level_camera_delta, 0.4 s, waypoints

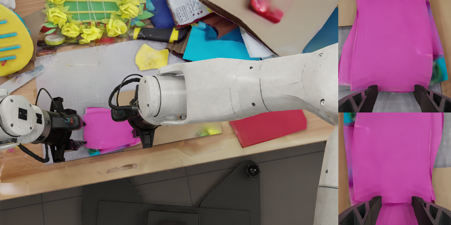R -90 865 172, -36 93 -4, -13 -1 99, 35. L -226 864 150, 37 93 3, 9 0 -100, 40. Camera 893, -1 97 23, 100 1 0

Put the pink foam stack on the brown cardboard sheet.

R521499505499499501499 L528500507500500499499
